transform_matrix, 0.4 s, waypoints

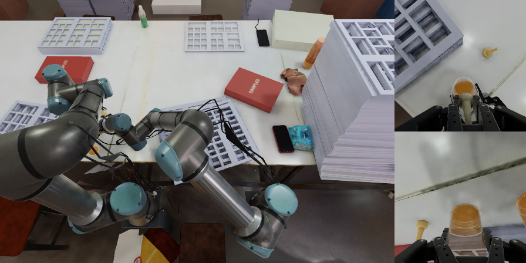R 401 559 55, 31 70 -64, -91 41 0, 59. L 404 566 128, 0 0 -100, 66 -75 0, 26. Camera -171 19 984, 51 1 -86, 1 -100 -1
right matrix: -0.262 -0.913 0.314 0.401 -0.588 0.409 0.697 0.559 -0.765 -0.003 -0.644 0.055; gripper: 0.059
left matrix: 0.753 0.658 -0.002 0.404 0.658 -0.753 -0.002 0.566 -0.002 0.000 -1.000 0.128; gripper: 0.026

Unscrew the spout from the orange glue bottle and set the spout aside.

right matrix: -0.261 -0.912 0.316 0.402 -0.588 0.410 0.697 0.559 -0.765 -0.003 -0.644 0.055; gripper: 0.020
left matrix: 0.383 0.924 -0.002 0.405 0.924 -0.383 -0.003 0.565 -0.003 -0.001 -1.000 0.133; gripper: 0.000
